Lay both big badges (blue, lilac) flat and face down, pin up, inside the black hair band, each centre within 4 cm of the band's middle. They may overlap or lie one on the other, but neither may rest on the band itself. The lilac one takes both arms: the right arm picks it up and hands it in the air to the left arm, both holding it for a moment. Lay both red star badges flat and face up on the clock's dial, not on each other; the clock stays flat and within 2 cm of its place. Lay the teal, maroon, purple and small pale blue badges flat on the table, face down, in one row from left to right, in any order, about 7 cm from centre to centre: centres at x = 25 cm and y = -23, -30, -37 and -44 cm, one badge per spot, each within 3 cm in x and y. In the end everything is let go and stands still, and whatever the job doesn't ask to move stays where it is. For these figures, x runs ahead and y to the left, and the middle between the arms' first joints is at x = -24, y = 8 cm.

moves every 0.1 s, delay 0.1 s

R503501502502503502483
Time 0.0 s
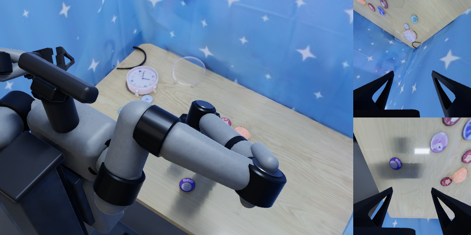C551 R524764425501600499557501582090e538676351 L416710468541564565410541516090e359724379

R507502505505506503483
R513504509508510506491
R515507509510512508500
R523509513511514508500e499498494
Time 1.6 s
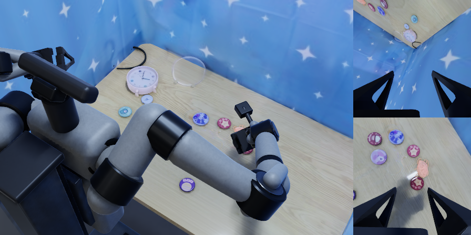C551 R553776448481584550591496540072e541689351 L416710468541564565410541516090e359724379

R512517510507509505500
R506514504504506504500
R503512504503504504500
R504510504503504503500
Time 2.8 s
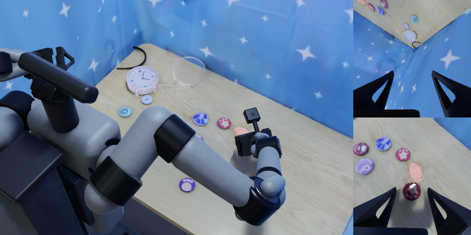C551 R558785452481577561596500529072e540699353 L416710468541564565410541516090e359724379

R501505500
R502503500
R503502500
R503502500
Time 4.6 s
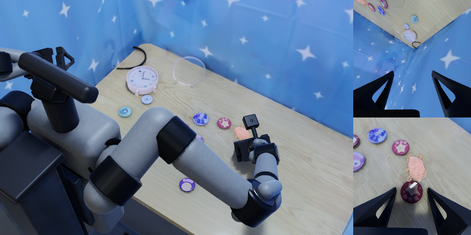C551 R558792452482577561596500528072e540704354 L416710468541564565410541516090e359724379

R499502500
R499502500
R499502500
R499503500
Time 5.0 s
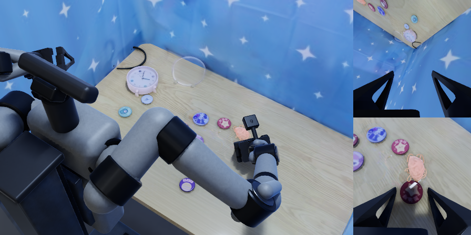C551 R558793452482577562596500528072e539705354 L416710468541564565410541516090e359724379

R499503500500501501460
R498503499500500501460
R498501497500501501460
R497500497500500501460
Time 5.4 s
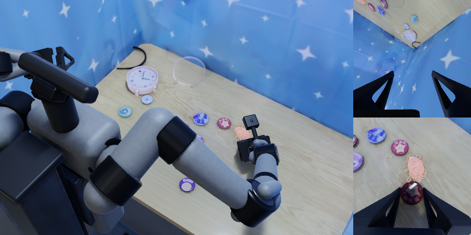C551 R558793452482576562596499528050e539705354 L416710468541564565410541516090e359724379

R498501497499500500460
R500501497499500500460
R498495492
R496490487
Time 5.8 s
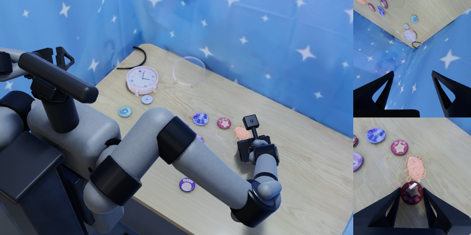C551 R558792452483576562596499528050e540703354 L416710468541564565410541516090e359724379

R492481494
R487475505
R480473517
R477474522
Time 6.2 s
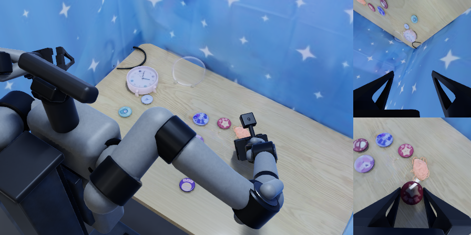C551 R554785452483577562596499528050e540699352 L416710468541564565410541516090e359724379

R474480521
R479487515
R478488517
R475489519500499501490
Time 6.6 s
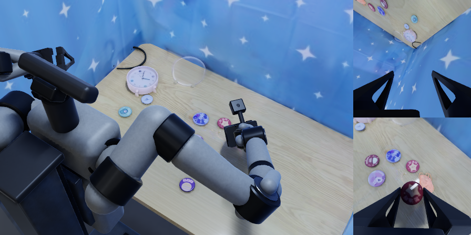C551 R547780458484577562596498527050e540699355 L416710468541564565410541516090e359724379

R467486525
R476488519
R478489517
R474491519499499501490
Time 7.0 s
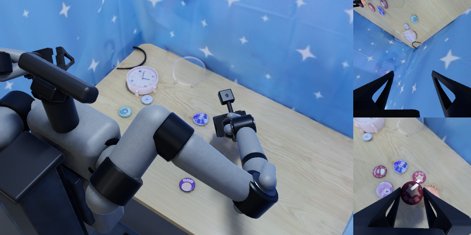C551 R538777465484577562596498528050e540701359 L416710468541564565410541516090e359724379

R466488525
R474489519501497501490
R477491517
R475492518
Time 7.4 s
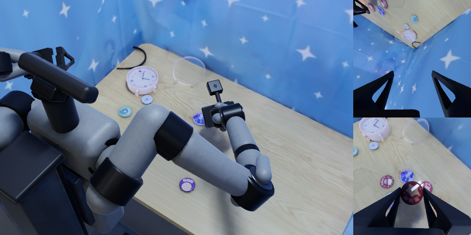C551 R529774473482577562596499529051e539705365 L416710468541564565410541516090e359724379

R467490525
R475492517
R476493516500498501490
R475495518
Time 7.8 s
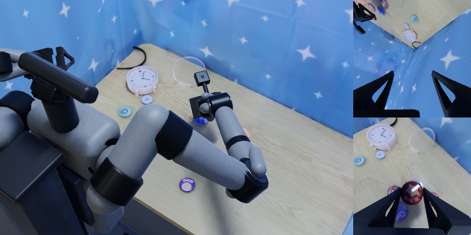C551 R519771480482576562595498530051e538709372 L416710468541564565410541516090e359724379

R467492524500498501490
R475492517
R478495515
R476497518499499500490
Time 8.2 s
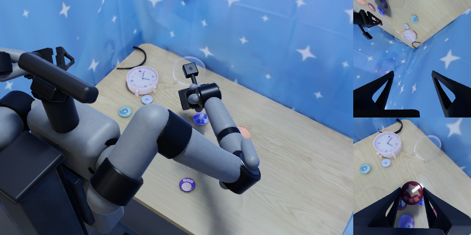C551 R511770488481576562595498531051e535712380 L416710468541564565410541516090e359724379

R466494523
R474493517
R478494516500498501490
R476498518
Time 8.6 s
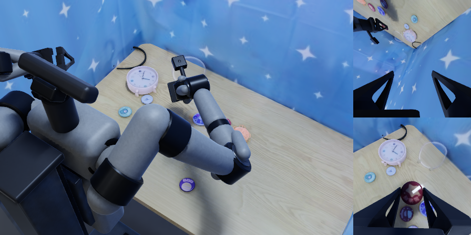C551 R501768495479576562595500532051e530716388 L416710468541564565410541516090e359724379

R468496523499498500490e480512527
R474494516e485510519
R475497516
R477501518
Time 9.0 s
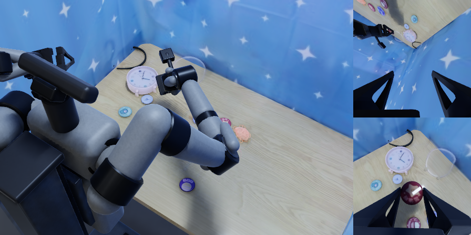C551 R491768502478576561594500534051e524719397 L416710468541564565410541516090e359724379

R469499523500498500490
R474496515
R478498515e482507516
R475501519e476507520
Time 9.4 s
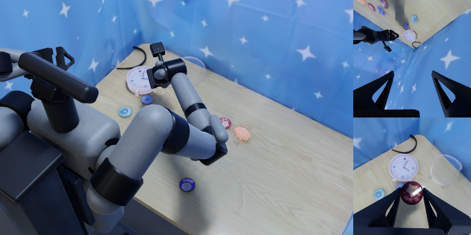C551 R483767510479576561594498534051e517720405 L416710468541564565410541516090e359724379

R464502522
R472499514
R475501514
R477506516
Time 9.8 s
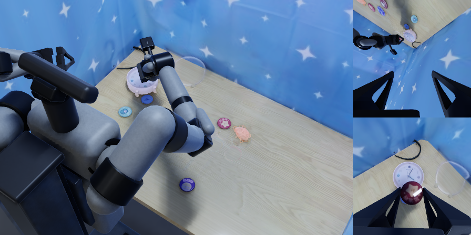C551 R474768518479576561594499534051e509721412 L416710468541564565410541516090e359724379

R475505517
R474501514
R481501509e484503508
R486505505e487505505
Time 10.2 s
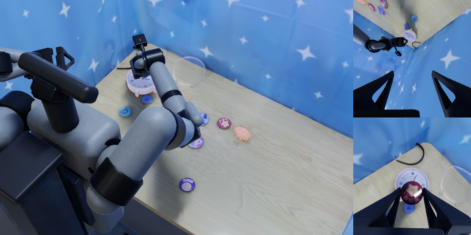C551 R467770524479576562594498534051e502720417 L416710468541564565410541516090e359724379

R488509502
R492509502
R492506503
R492504503
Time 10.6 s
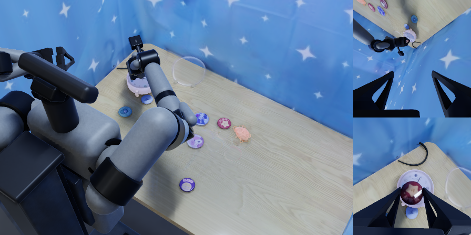C551 R464773525479576561594498534051e499721418 L416710468541564565410541516090e359724379

R493504502
R494504501
R493504501
R493504501
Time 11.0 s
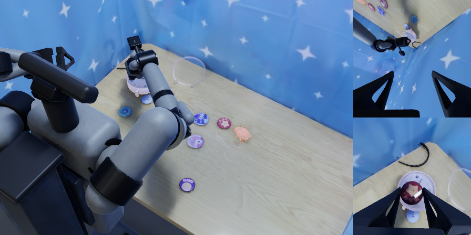C551 R463775526479576561594498534051e497721419 L416710468541564565410541516090e359724379

R494502501
R496501500
R497500499
R497500499
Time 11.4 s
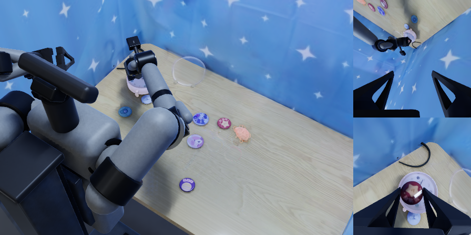C551 R462775526479576561594499534051e496721420 L416710468541564565410541516090e359724379

R497500499
hold
hold
hold
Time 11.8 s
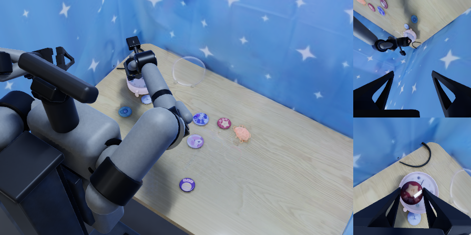C551 R462775526478576561594499535051e496721420 L416710468541564565410541516090e359724379

R497506499
R494512498
R494514499
R494513498499499500490
R496508500
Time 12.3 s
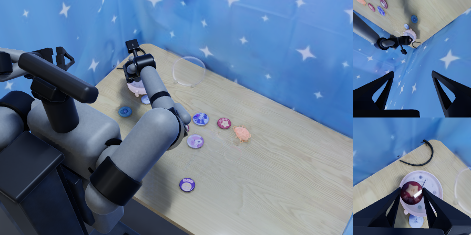C551 R461780526478577560594500535050e495721420 L416710468541564565410541516090e359724379

R497506500
R498504500
R498504500
R499503500
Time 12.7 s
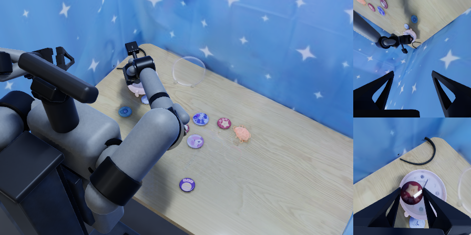C551 R460782526477577560594500535050e494722420 L416710468541564565410541516090e359724379

hold
R499500500501500500514
R499500500500500500511
R500501499500500500510
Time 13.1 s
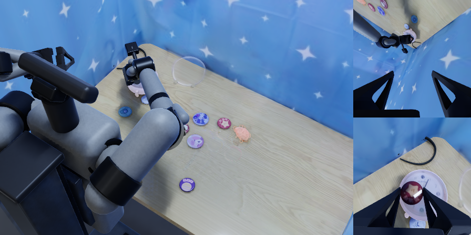C551 R460782526477576560594500535058e494722420 L416710468541564565410541516090e359724379

hold
hold
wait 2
R500493500
R500486500
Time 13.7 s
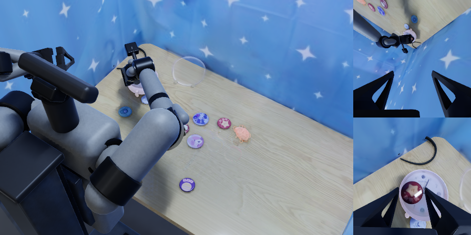C551 R459781526477576561593500536060e494722420 L416710468541564565410541516090e359724379

R503481499500501499500
R508479498501503497500
R516492488501505498506e509517485
R522506478500506500506e512528475
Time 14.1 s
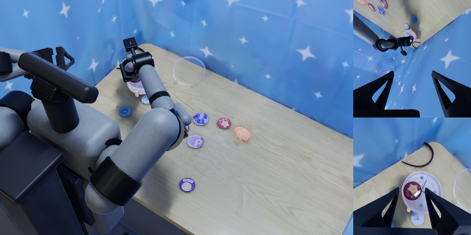C551 R460773525479575562594498534062e496724417 L416710468541564565410541516090e359724379

R525521471498507500500
R526523471497506499500
R518515475499503500500
R511509480500502501500
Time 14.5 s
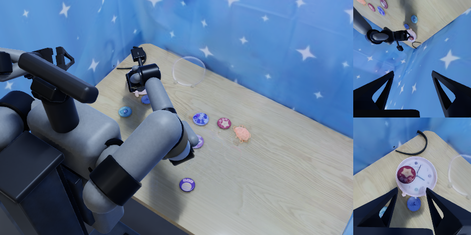C551 R468779514483576563596498528065e500733408 L416710468541564565410541516090e359724379

R509508484e499518481
R508508486499502501500e495518483
R504506490
R504507494
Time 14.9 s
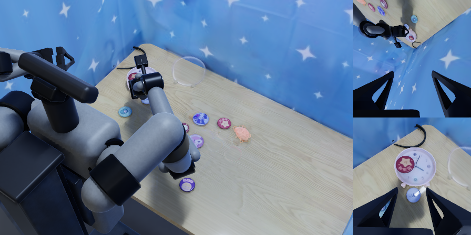C551 R469782509483576563596499527065e501738402 L416710468541564565410541516090e359724379

R504508497
R503508498
R502507498e492508496
R502507499e491509496
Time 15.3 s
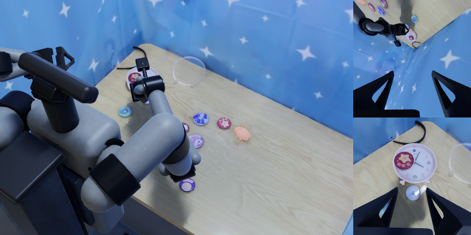C551 R471784508484576563596498527065e501739400 L416710468541564565410541516090e359724379

R499508497
R498503500
hold
hold
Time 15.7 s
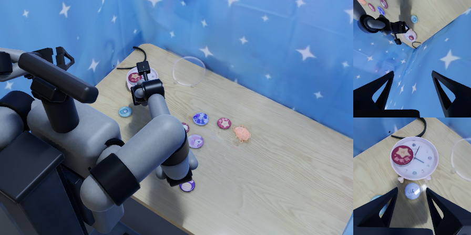C551 R471786507484576562596499526065e499741399 L416710468541564565410541516090e359724379

hold
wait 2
R501506500
R502513500
R503516498
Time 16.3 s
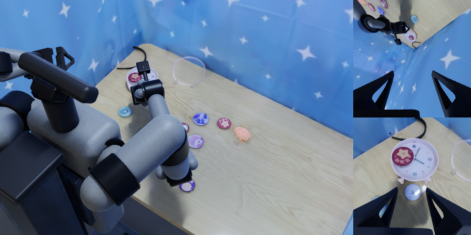C551 R471788508483576563596499526065e499742399 L416710468541564565410541516090e359724379

R502514498
R501509499
R501507499
R501505499e494504498
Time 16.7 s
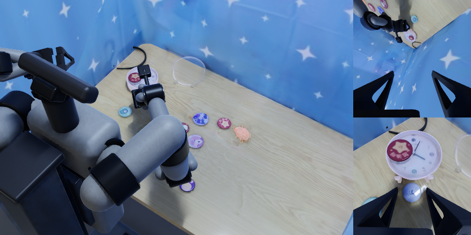C551 R471792507483576563596500526065e498742398 L416710468541564565410541516090e359724379

R501504499e494504498
R499504498
R499502499
R499503499
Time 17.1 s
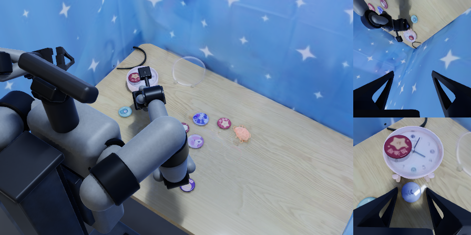C551 R472793507484576563596499526065e497743398 L416710468541564565410541516090e359724379

R499503499
R499502499499500501460
R500502499499500500460
R501502499499500500460
R501501500499500500460
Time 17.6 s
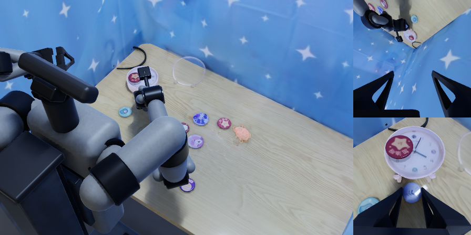C551 R471793507483576563596500527043e497743398 L416710468541564565410541516090e359724379

R501501500499500500460
R501501500500500500460
R502495495
R502489492
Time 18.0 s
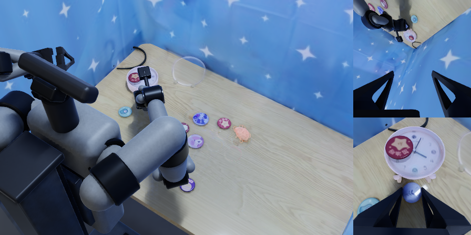C551 R471793507483576563596500527043e497743398 L416710468541564565410541516090e359724379

R504482494500501500490
R503480498500503500490
R517471501500505499490e499501500
R529464502500506500490
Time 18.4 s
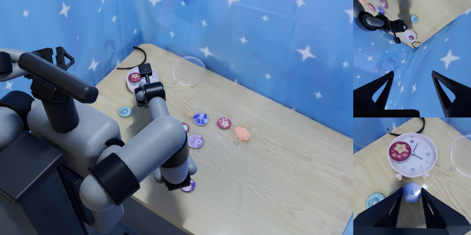C551 R475786505485577562597500524043e499743397 L416710468541564565410541516090e359724379

R534468504501506500490
R534479504501506500490
R530487502500506500490
R533493501500505500490
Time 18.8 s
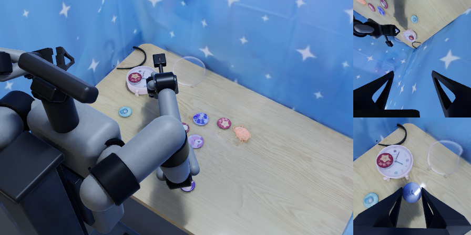C551 R489777506492577563599500514043e501742397 L416710468541564565410541516090e359724379

R533495502501503500490
R535497502501503500490
R529504503
R521510502500501500490
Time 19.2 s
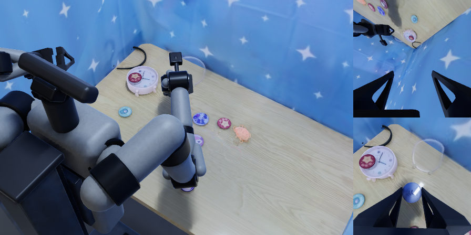C551 R501776507494576564600500510043e505741396 L416710468541564565410541516090e359724379

R518513500
R516509501501501500490
R514505502
R510502502
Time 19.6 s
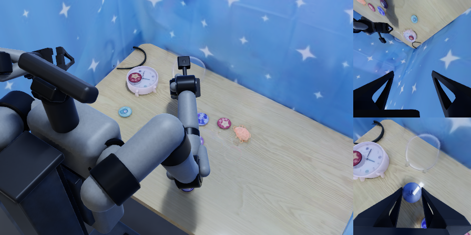C551 R506781507494576564600501508043e507740395 L416710468541564565410541516090e359724379

R505503501
R504503502
R504504501
R504505501
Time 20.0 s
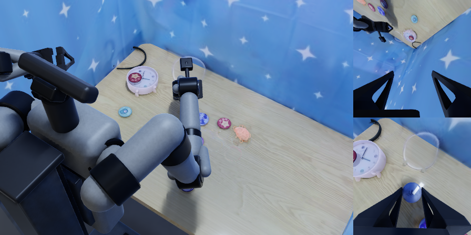C551 R507783507494576564600501509043e507740395 L416710468541564565410541516090e359724379

R503504501
R503504500
R503504501
R503503500
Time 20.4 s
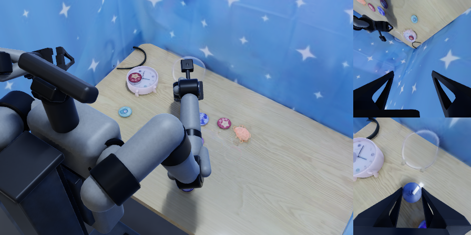C551 R508785508494576565600501509043e507740395 L416710468541564565410541516090e359724379

R502501500
R501498501
R501498501
R501498501
R501498501
R501498501
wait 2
R500506500500501499490
R500511501
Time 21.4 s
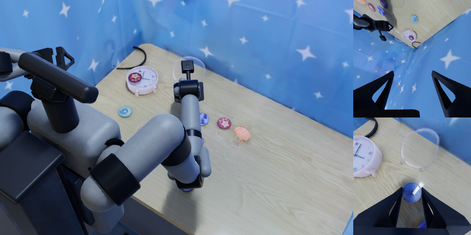C551 R509785508495576565600500508043e507740395 L416710468541564565410541516090e359724379

R499514500
R497514499
R497510500
R498507500
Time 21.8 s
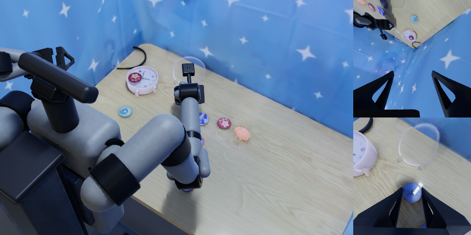C551 R510790508496576565600499508043e507740395 L416710468541564565410541516090e359724379

R498505500
R498504500
R498503500
R498502500
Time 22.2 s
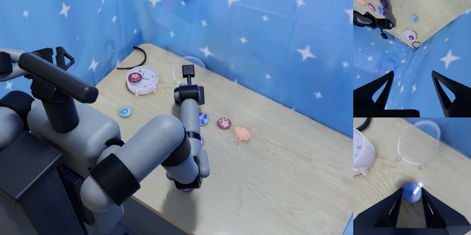C551 R510791508496576565600499507043e506741395 L416710468541564565410541516090e359724379

R498502500499500501514
R498502500499500500512
R498501500500500500511
hold
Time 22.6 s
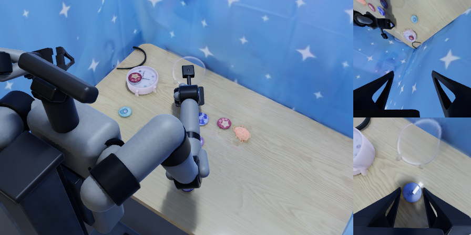C551 R510792508496576564600499507053e506741395 L416710468541564565410541516090e359724379

hold
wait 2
R500493500
R500486500
R497479499498495499500
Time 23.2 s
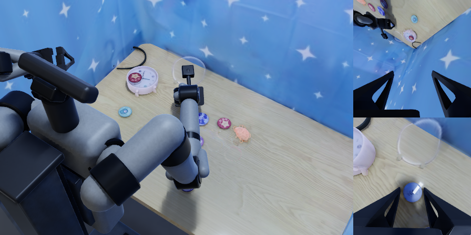C551 R509790508495576564600500508053e507740395 L416710468541564565410541516090e359724379

R494476498496489498500
R478470495494484497518
R464464491494482497517
R458474490494483498510
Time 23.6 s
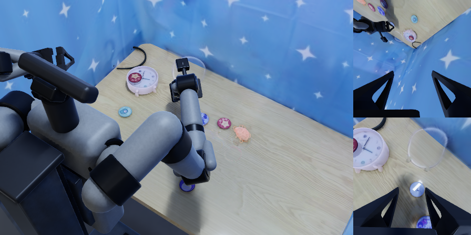C551 R500780505487582556597497526069e512735397 L416710468541564565410541516090e359724379

R464483491495486498500
R469491489495488497500
R478494492497492499500
R477494494497492499500
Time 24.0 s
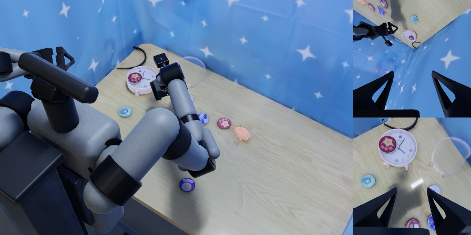C551 R486776502481585549591496542070e513730400 L416710468541564565410541516090e359724379

R471496492496490499500
R462495490495487498500
R474496494497492499500
R477499495497492499500
